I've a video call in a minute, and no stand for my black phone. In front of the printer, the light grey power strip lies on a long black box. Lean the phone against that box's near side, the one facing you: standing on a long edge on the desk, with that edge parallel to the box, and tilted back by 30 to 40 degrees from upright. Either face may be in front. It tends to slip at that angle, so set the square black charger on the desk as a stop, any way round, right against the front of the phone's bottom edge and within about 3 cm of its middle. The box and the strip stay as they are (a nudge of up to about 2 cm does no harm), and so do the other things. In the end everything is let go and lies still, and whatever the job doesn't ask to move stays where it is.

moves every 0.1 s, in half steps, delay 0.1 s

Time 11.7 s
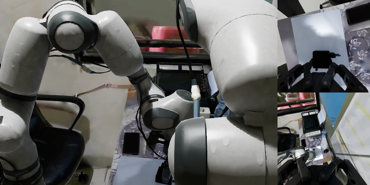C527 R561572456517589543594499466089e537565320 L526703463486599504529500596065e454553442

hold
L502496500
L502496502
L502496502
L502496502
hold
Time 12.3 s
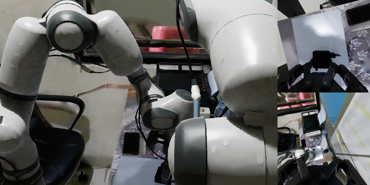C527 R561572456517589543594499466089e537565320 L526703463487599504529500596065e454553442

hold
hold
L500492502
L501484504
L506474513500510500490
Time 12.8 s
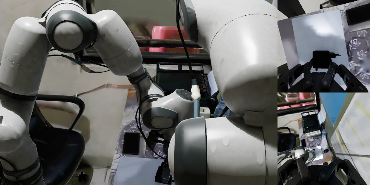C527 R561573456517589543594499466089e537565320 L526702463487599505529500596065e453552442

L510468525500518502490
L515474542500532502490
L522482559501542504490
L528494572501550504490
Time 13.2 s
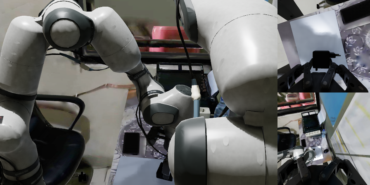C527 R561573456517589543594499466089e537565320 L528699465489599505538500592065e451551442

L532502580503554504490
L536510579503556504490e532526523
L539516577503556504490e537532526
L543522576503556504490
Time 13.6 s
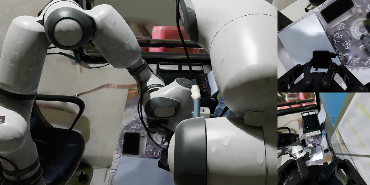C527 R561573456517589543594499466089e537565320 L530696474491599508560500580065e451552445

L547524577503556504490
L548524581503556504490
L550524581502556502490
L552524578502556502490
